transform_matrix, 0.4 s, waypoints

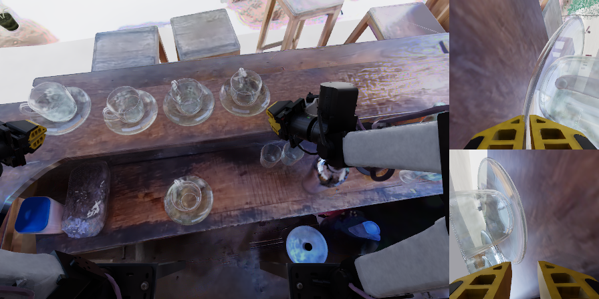R 381 -125 185, 61 55 -57, -45 -36 -82, 19. L 328 435 202, 73 -35 -58, 53 -23 81, 2. Camera 57 -1 708, 40 -1 -92, 0 -100 1
right matrix: 0.656 -0.446 0.610 0.381 -0.755 -0.362 0.547 -0.125 -0.023 -0.819 -0.574 0.185; gripper: 0.019
left matrix: 0.420 0.534 0.734 0.328 0.907 -0.233 -0.350 0.435 -0.016 0.813 -0.582 0.202; gripper: 0.002

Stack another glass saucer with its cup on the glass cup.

right matrix: 0.638 -0.457 0.620 0.387 -0.770 -0.371 0.519 -0.127 -0.007 -0.809 -0.588 0.183; gripper: 0.020
left matrix: 0.413 0.535 0.737 0.328 0.910 -0.231 -0.343 0.435 -0.014 0.813 -0.583 0.203; gripper: 0.000
